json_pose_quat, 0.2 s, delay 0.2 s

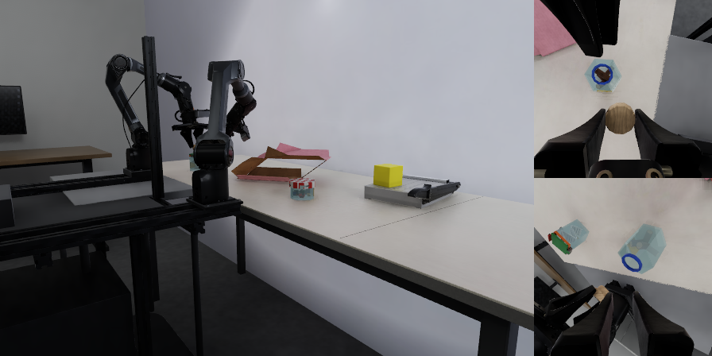R 224 113 141, -28 65 -71, -34 -76 -56, 23. L 185 199 139, 5 -34 -94, -99 -15 0, 33. Camera -471 -1174 271, 58 79 -18, 80 -60 -1
{"right": {"position": [0.224, 0.113, 0.141], "rotation": [0.328, -0.918, 0.114, 0.193], "gripper": 0.023}, "left": {"position": [0.185, 0.199, 0.139], "rotation": [0.114, 0.746, -0.643, 0.132], "gripper": 0.033}}

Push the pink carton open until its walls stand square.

{"right": {"position": [0.224, 0.113, 0.144], "rotation": [0.329, -0.918, 0.112, 0.191]}, "left": {"rotation": [0.113, 0.746, -0.643, 0.132], "gripper": 0.000}}
